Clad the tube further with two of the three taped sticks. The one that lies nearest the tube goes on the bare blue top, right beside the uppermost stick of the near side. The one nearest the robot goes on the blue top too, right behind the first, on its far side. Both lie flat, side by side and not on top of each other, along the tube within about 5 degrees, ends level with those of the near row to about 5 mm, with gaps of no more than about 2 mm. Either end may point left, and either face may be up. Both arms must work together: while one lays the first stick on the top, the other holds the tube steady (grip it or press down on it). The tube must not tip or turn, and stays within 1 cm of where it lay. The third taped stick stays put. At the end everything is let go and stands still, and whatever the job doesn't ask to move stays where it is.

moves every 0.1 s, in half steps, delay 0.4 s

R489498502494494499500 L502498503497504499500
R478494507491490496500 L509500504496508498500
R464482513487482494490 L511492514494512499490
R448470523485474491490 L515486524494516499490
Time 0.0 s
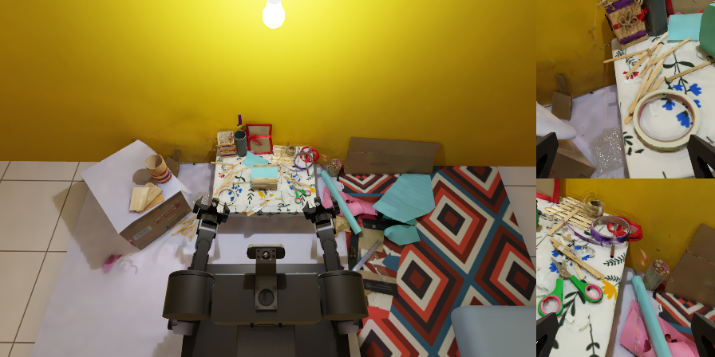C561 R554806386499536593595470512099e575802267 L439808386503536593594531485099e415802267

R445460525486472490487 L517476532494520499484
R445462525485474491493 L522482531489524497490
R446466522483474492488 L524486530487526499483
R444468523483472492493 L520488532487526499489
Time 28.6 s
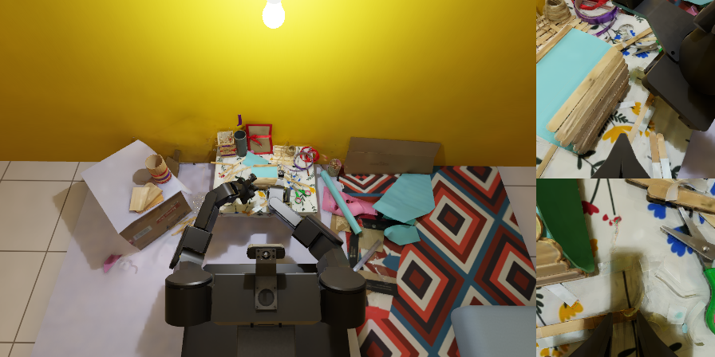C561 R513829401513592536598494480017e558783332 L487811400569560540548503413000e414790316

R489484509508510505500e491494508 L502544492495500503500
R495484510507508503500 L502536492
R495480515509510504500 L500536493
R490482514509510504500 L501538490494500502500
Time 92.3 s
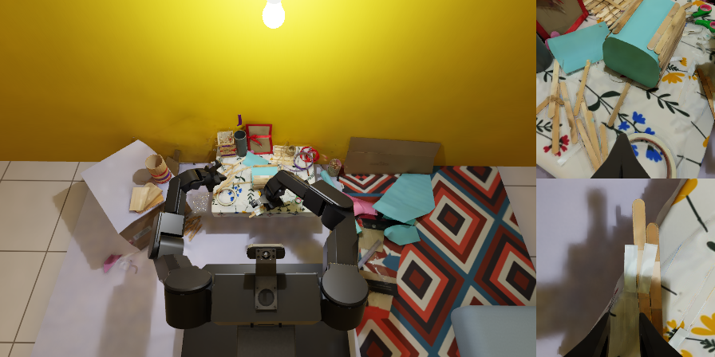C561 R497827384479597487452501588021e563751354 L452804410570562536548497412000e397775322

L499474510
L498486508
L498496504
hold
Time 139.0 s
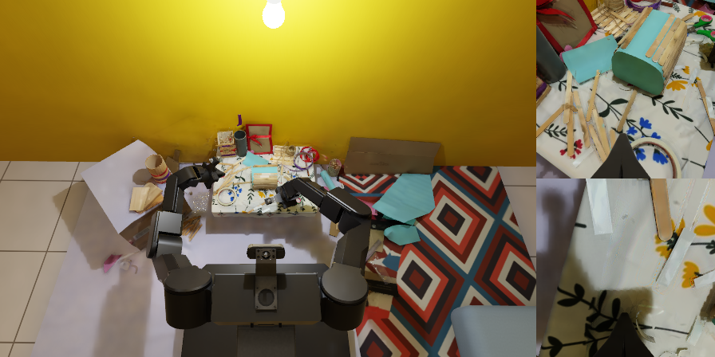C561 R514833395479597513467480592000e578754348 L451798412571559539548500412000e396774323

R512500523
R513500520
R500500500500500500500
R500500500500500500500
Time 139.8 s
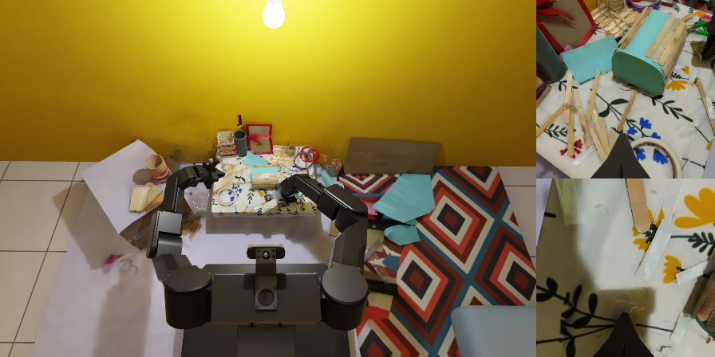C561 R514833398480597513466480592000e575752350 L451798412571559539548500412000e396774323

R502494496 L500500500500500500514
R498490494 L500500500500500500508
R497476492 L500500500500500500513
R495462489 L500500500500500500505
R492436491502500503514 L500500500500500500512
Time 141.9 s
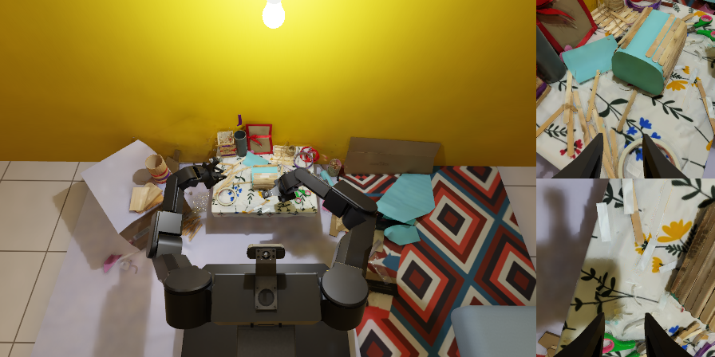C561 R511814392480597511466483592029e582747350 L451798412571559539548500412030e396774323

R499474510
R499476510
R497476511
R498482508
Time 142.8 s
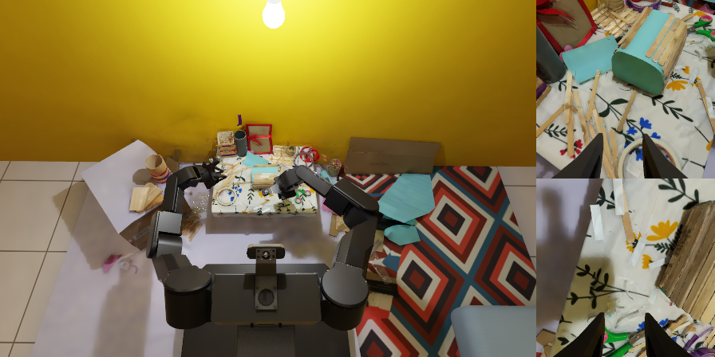C561 R511809394479597513466480592029e582745350 L451798412571559539548500412030e396774323

hold
hold
hold
hold
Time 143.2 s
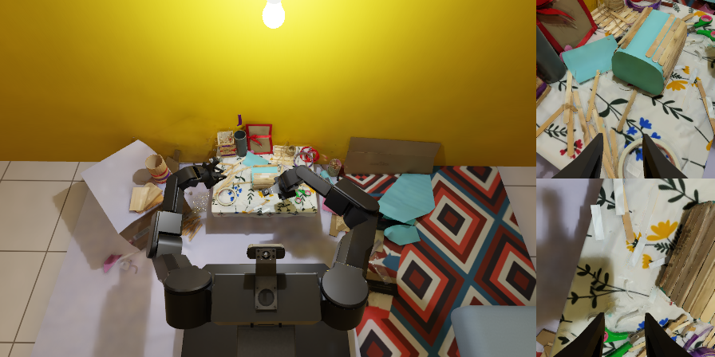C561 R511809393479597513466480592029e583745350 L451798412571559539548500412030e396774323

hold
hold
hold
hold
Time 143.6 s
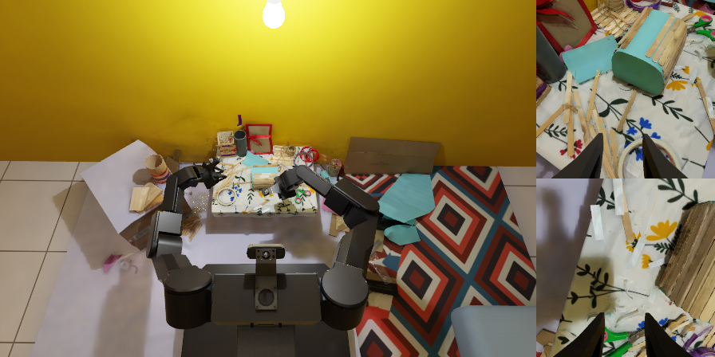C561 R511809394479597513466480592029e583745350 L451798412571559539548500412030e396774323

hold
hold
hold
hold
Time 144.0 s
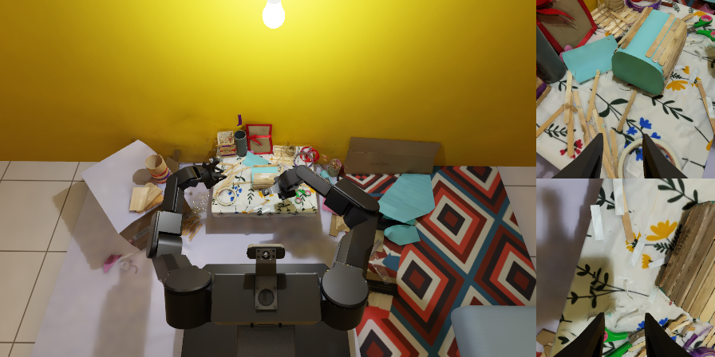C561 R511809394479597513466480592029e583745350 L451798412571559539548500412030e396774323

done
